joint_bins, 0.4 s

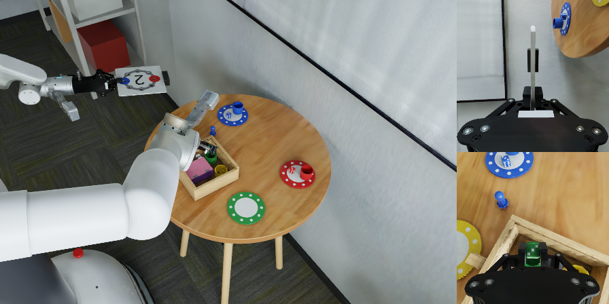R joints 78 9 -109 -65 109 18 -29, 573 50 74, 57 29 -77, 46 -89 0, 15. L joints 29 64 12 -94 38 -2 33, 426 375 149, 96 -25 -9, -9 2 -100, 4. Camera 223 -614 911, 35 56 -75, 86 -51 2

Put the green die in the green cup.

126 127 128 130 127 127 129 31 128 128 128 128 128 128 128 0
